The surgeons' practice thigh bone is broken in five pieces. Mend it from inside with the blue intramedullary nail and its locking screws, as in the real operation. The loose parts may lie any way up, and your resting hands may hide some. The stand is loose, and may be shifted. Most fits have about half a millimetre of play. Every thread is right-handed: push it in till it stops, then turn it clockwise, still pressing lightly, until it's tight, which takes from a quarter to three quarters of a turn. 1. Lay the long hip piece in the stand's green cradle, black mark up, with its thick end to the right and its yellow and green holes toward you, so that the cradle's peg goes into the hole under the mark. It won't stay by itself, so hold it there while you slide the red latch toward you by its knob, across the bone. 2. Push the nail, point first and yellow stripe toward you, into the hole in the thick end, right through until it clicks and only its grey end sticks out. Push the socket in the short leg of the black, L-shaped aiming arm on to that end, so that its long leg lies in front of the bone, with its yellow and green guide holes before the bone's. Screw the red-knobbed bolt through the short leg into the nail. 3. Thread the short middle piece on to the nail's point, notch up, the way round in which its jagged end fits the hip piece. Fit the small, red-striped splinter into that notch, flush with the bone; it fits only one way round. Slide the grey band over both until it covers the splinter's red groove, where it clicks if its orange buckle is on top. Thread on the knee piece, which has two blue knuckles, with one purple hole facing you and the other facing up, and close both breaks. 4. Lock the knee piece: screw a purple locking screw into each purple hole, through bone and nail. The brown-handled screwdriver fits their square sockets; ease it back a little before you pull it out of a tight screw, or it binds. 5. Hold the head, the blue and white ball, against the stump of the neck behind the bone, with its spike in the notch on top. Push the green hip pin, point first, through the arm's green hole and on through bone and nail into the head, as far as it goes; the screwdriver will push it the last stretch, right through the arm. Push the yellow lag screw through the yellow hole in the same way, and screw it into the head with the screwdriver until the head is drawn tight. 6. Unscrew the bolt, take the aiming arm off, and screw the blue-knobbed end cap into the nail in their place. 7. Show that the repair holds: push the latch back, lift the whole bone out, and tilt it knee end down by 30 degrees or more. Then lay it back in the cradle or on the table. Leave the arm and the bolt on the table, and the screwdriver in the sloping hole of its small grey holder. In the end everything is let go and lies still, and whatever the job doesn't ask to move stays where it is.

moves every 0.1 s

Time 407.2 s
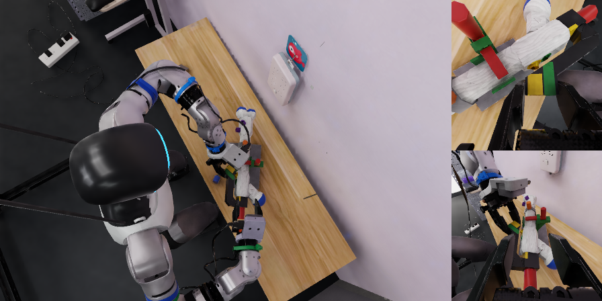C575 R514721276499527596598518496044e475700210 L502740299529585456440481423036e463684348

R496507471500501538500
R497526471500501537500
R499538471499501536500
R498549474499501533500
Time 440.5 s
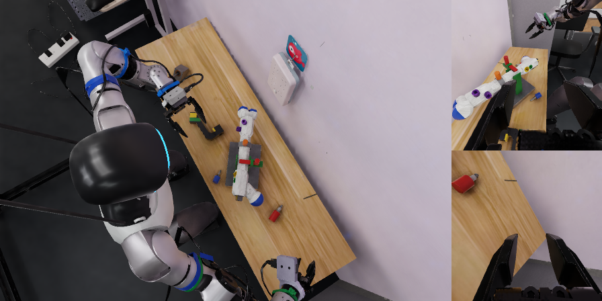C575 R557737237553558562578438492037e496696223 L480715324561524425422501437060e426671353

R514468501473479487500e509484494
R512470507474478488500e509485496
R510471509475478489500e509485497
R506474513476477490500e508487498
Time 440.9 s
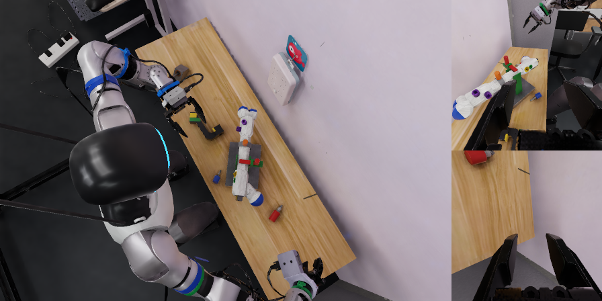C575 R560730238543572554569435532037e499692221 L480715324561524425422501437060e426671353

R504476513477477490500e507487498
R501479513478477491500e506488498
R498483515479477493500e505488498
R495486515480478494500e504489498
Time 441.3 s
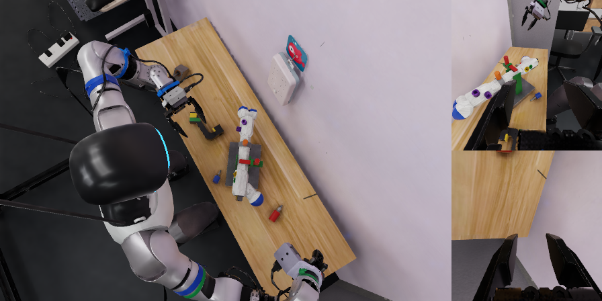C575 R558727241534584542552446566037e501688221 L480715324561524425422501437060e426671353

R492489514481478495500e503489497
R490492514482478496500e503490498
R489494511483479498500e504489498
R487497510484480499500e503490499
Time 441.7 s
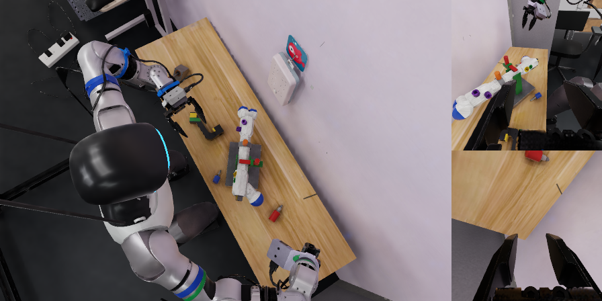C575 R554727244526593528533464587037e502685220 L480715324561524425422501437060e426671353

R486498507485482500500e503490498
R485500507486482501500e502491498
R485500505487483502500e502491498
R484502503489485502500e502492498
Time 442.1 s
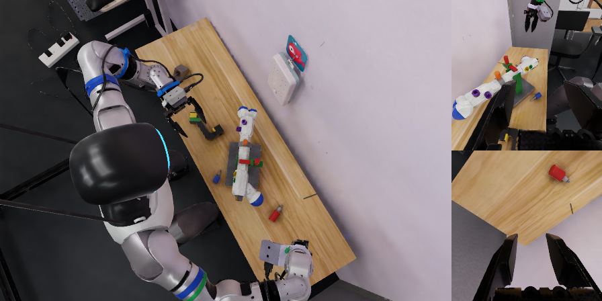C575 R548730244518597513516484597037e502682220 L480715324561524425422501437060e426671353

R484502502490487503500e500493497
R486501501492488502500e501493498
R488500501493490503500e501494499
R489499500494491502500e501494499
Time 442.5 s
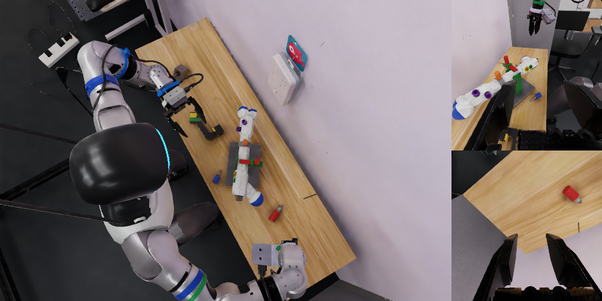C575 R542733242512599502504497600037e502681219 L480715324561524425422501437060e426671353

R491499501496492502500e501495499
R493498502497493501500e500495499
R496497503499495501500e501496500
R499494504500497500500e501496499
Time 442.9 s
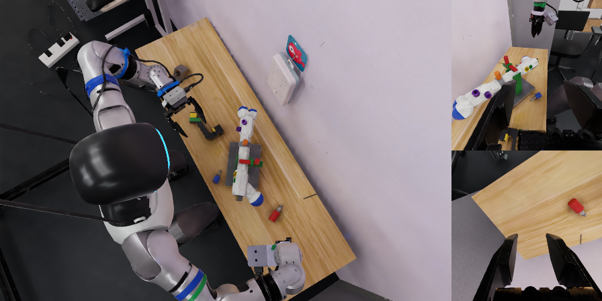C575 R539734241508600497497504600037e502680219 L480715324561524425422501437060e426671353

R501494504e500497499
R502493505
R503493505503499498500
R503493505503499498500
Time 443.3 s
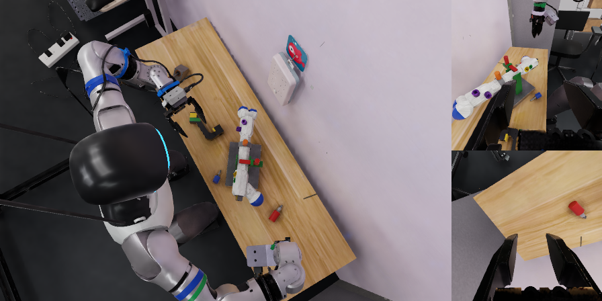C575 R539734241508600496496504600037e502680219 L480715324561524425422501437060e426671353

R504493505503500498500
R503494505502500498500
R503495504
R502497502
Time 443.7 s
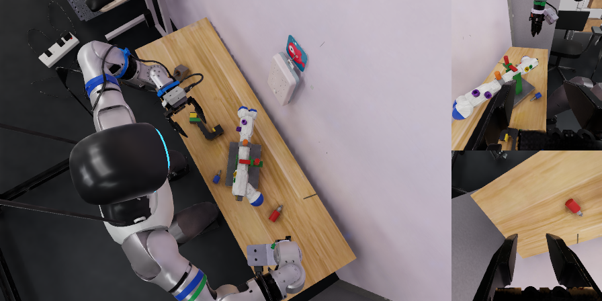C575 R539733242509600498495503600037e502679219 L480715324561524425422501437060e426671353

hold
hold
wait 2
R491478497504512503500
R482455495509525505500
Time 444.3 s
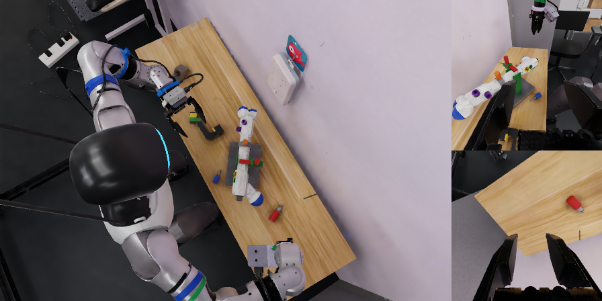C575 R539728240509600498504502600037e501677217 L480715324561524425422501437060e426671353

R471455506514536508500
R465470522516538510500
R462487533517540510500e481480483
R464493534516542509500e483480487
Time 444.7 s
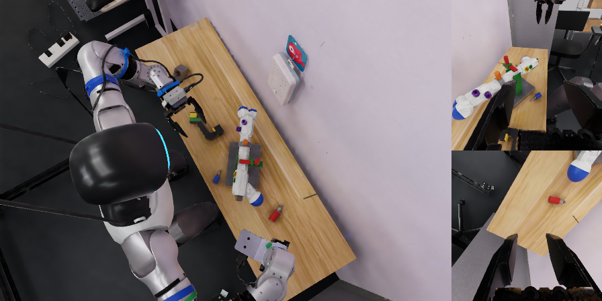C575 R528717245504599513549487586037e494669208 L480715324561524425422501437060e426671353

R462504536516542510500
R461512536515542511500
R462518537514543510500
R463521538513544510500
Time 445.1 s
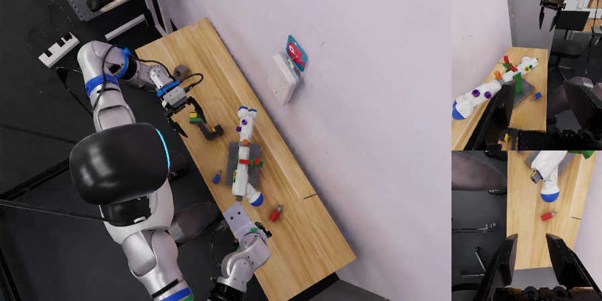C575 R515721259503595531585481548037e492671208 L480715324561524425422501437060e426671353

R461529539512543510500
R463533536510544510500
R466540533508542509500
R469543532506540508500
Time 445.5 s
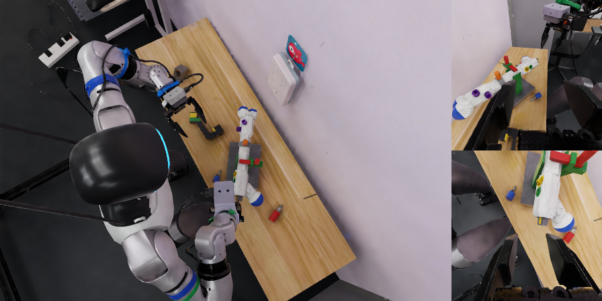C575 R503733276512588546599488498037e492696220 L480715324561524425422501437060e426671353

R472547533504533507500e476542533
R468549540505529508500
R463556544506525510500
R474556539505521505500
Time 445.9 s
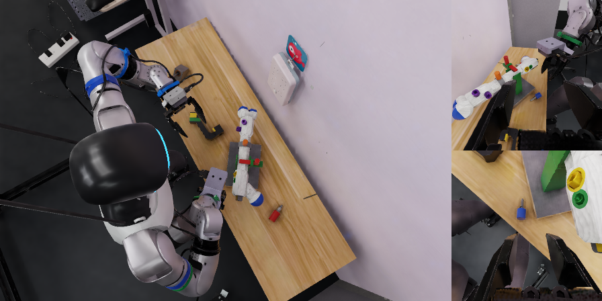C575 R493750289519587545593499463037e483709229 L480715324561524425422501437060e426671353

R485536526503512500500
R490517511502504499500
R492503504
R491500504
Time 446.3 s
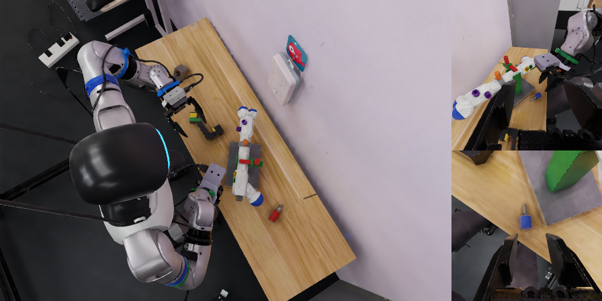C575 R492757293524586545589498455037e479711233 L480715324561524425422501437060e426671353

R490500504
R490500503
R493499503
R495498503
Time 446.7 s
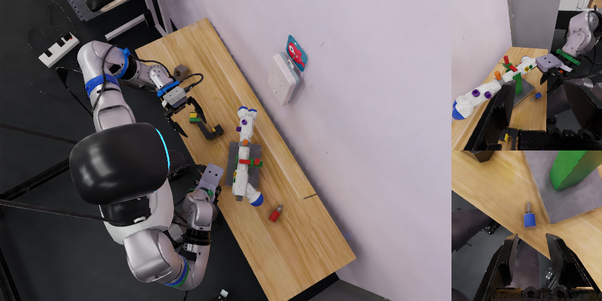C575 R491757293523586545590499457037e479712233 L480715324561524425422501437060e426671353

R497499502
R498500501
hold
hold
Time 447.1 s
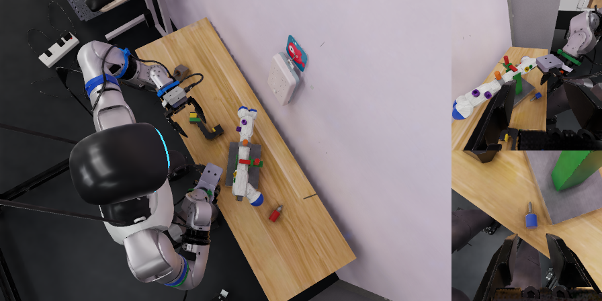C575 R490757293523586546590499457037e479712233 L480715324561524425422501437060e426671353

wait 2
R503510505500498501500
R506519510500496501500
R508523510499497500500
R506520508
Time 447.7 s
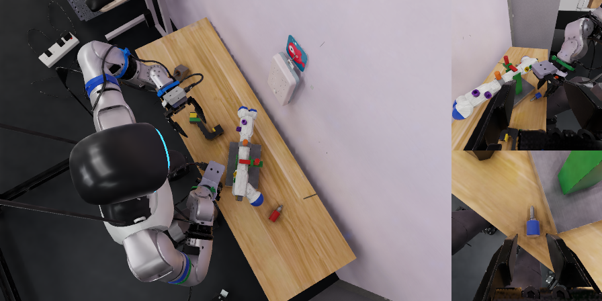C575 R491763297520586547592500460037e481711235 L480715324561524425422501437060e426671353

R505516506
R506513505
R506512505
R505511506
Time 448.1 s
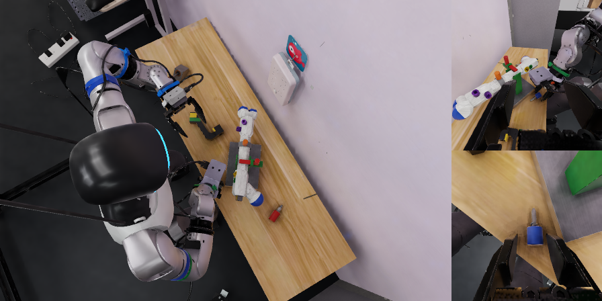C575 R492767299520586547592500460037e481712238 L480715324561524425422501437060e426671353

R504507504
R504503501
R503503497499499499463
R502503497498499500463
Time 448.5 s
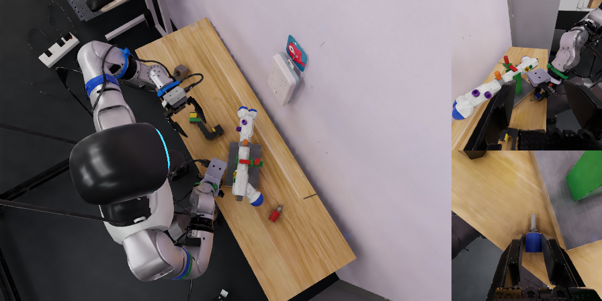C575 R493768300521585548592500460021e481712239 L480715324561524425422501437060e426671353

R501503496498499500478
R502503496498500500482
R502503496498500500482
R501503496498500500482
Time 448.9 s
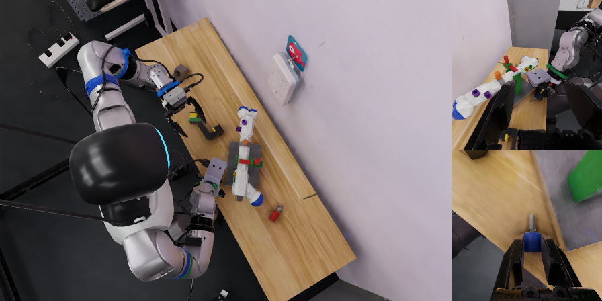C575 R493768300520585548592501461019e482712240 L480715324561524425422501437060e426671353

R501502496
R501502496
R501502496
R501502498
R501501498
R501501498
R500501498
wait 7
R501490497500500499490 L507502508504487507500
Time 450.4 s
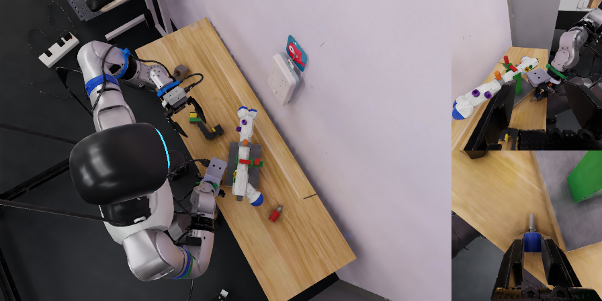C575 R493768300521586547592499461019e482711239 L480715324562526426424501436060e426669353

R502479496 L513503515508474514500
R510472479500497488490 L517504517511466519500
R518468467502493477490 L520503517511464518500
R523467457502488467490 L521504518511462519500
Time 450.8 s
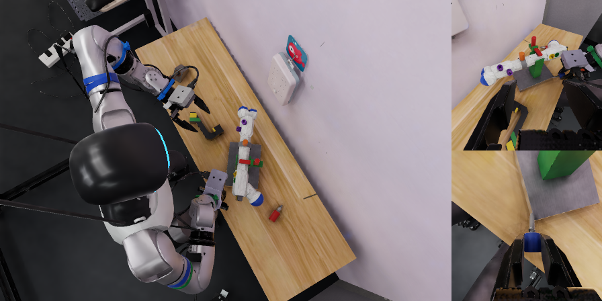C575 R499762286534585541592480465019e483708229 L486716331577550459453499412060e430656353

R524466459503486464490 L519505520511461520500
R523467462503485461490 L510505512507474514500
R519467470504483460490 L502504504502488507500
R516470477503483459490 L500502501500497502500
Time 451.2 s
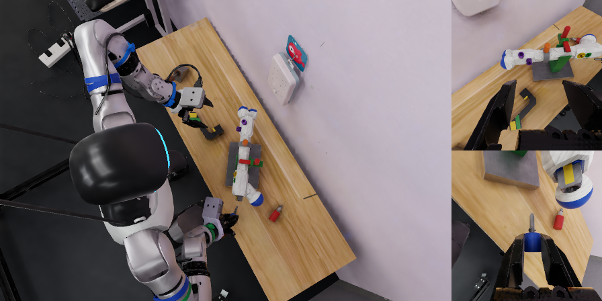C575 R509754267563564545576438482019e483699213 L489717335576563485479502402060e433650351

R511472486502482459490
R508476493500483459490
R504478497499483459490
R501481504499484461490
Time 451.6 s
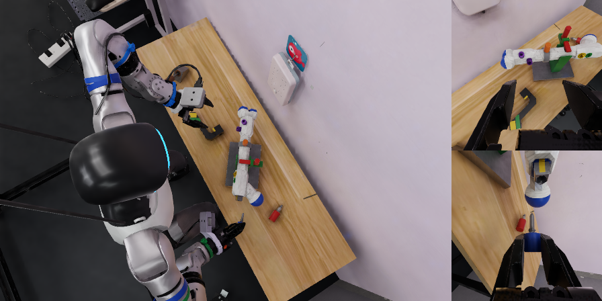C575 R514746262577529556538408496019e482697211 L489717335576563485479502402060e433650351

R499483510499484463490
R497489515500489477490
R499495515499494489490e496509506
R497497515501497498490e496506504
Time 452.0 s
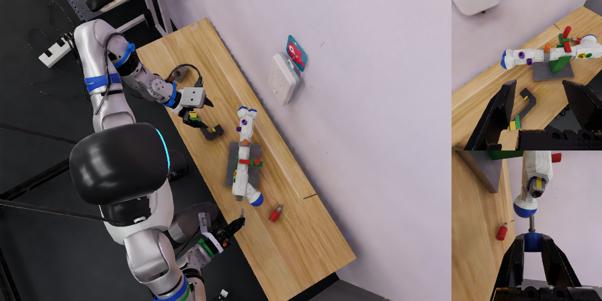C575 R514743266576511564513401501019e481701214 L489717335576563485479502402060e433650351

R499497513
R499497509
R498497507503498501490
R498497505503498500490
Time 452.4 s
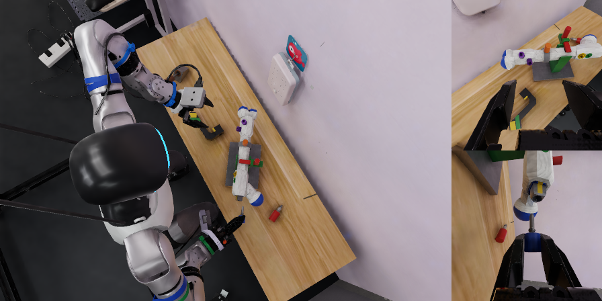C575 R514743267576511564512401502019e480701214 L489717335576563485479502402060e433650351

R498497506503498500490
R498497505
R498497506503498501490
R498497504
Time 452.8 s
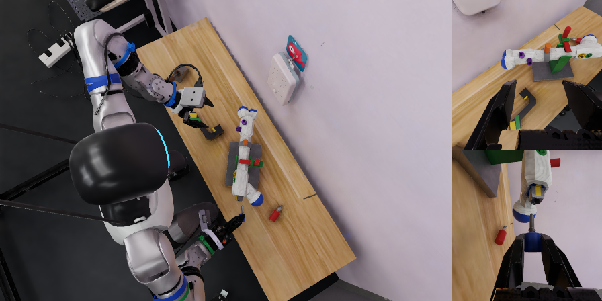C575 R514742268576510565512401500019e480702214 L489717335576563485479502402060e433650351

R499499503
hold
hold
hold
R498499500500502500490
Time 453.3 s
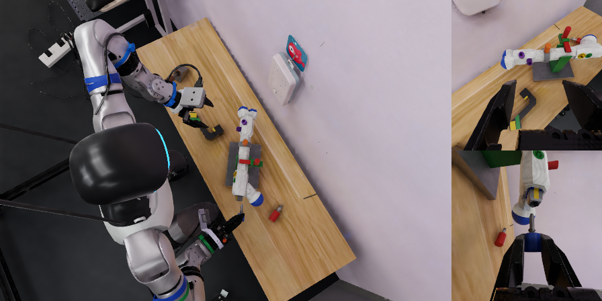C575 R514742269575509565513401500019e480702214 L489717335576563485479502402060e433650351

R495499500500503501490
R493498500500504501490
R493498501500504501490
R493498501500504501490
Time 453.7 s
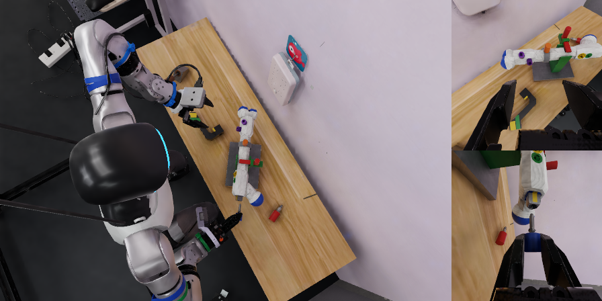C575 R512742269578510562513401499019e478703215 L489717335576563485479502402060e433650351

R493498501500504501490
R495499500
R497499500
hold
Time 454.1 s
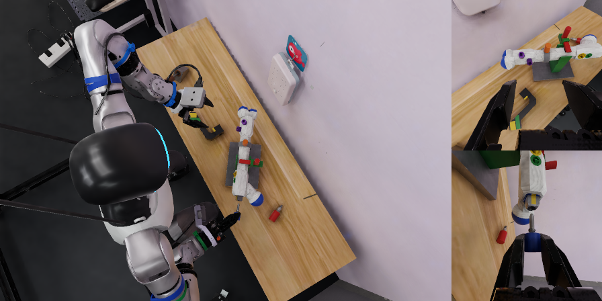C575 R511741269580511560514401499019e477703215 L489717335576563485479502402060e433650351

hold
hold
hold
hold
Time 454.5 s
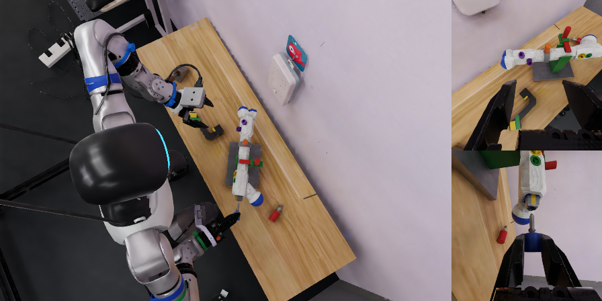C575 R510741269580511560514401499019e477703215 L489717335576563485479502402060e433650351

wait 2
R500501502
R502501504
R502501506
R503501506
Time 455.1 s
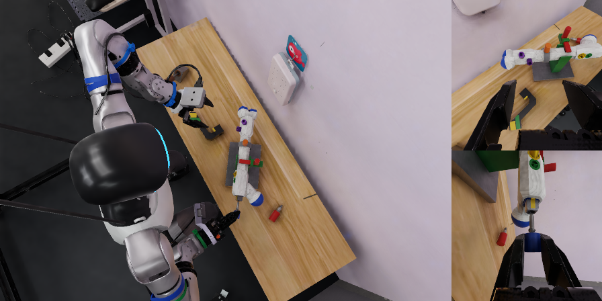C575 R511741270580510560514401498019e477704216 L489717335576563485479502402060e433650351

R502501506
R502501505
R502501506
R502500506
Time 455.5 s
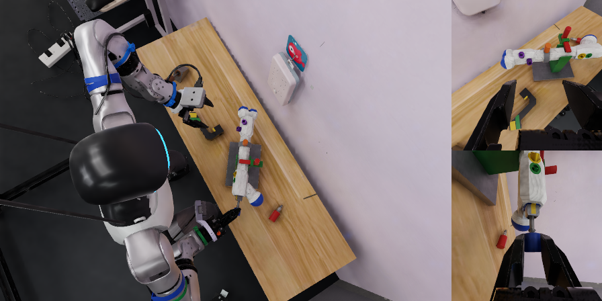C575 R511741272580510559514401498019e477705217 L489717335576563485479502402060e433650351

R502500508
R502500509
R501500507
R500500503
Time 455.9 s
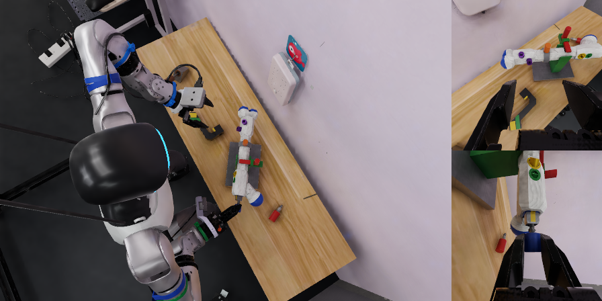C575 R511741275580510559514401498019e478706218 L489717335576563485479502402060e433650351

hold
hold
hold
R500499505
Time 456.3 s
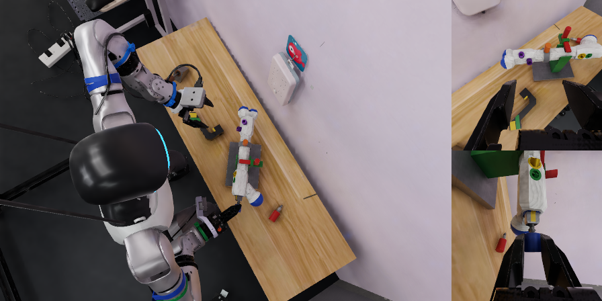C575 R511741275580511559514401499019e478706219 L489717335576563485479502402060e433650351

R500498508
R500499507
R500499503
R500500502503499516490
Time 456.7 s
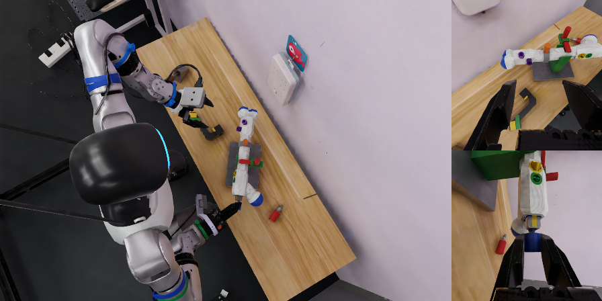C575 R512741276580512559516401499019e479705219 L489717335576563485479502402060e433650351

R500501502505499531490
R500502502506500543490
R499502504506501546490
R499503503505501546490
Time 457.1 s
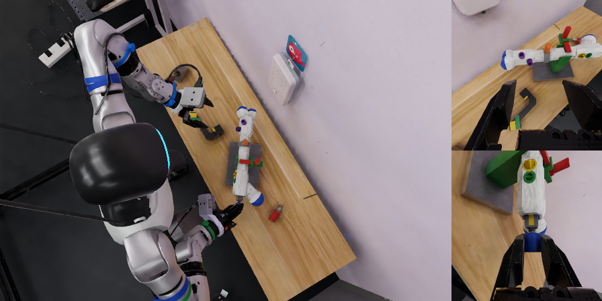C575 R512742276567544560558419495019e484698213 L489717335576563485479502402060e433650351

R496501506507500547490
R496501505507500547490
R495501504506500547490
R496498506507501547490
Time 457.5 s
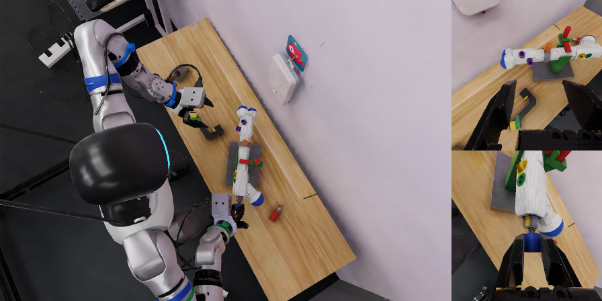C575 R511744276536569563591460492019e489689210 L489717335576563485479502402060e433650351

R496498506507501548490
R495497506507501548490e510497506
R495497505508501548490e511503511
R497496504507502548490
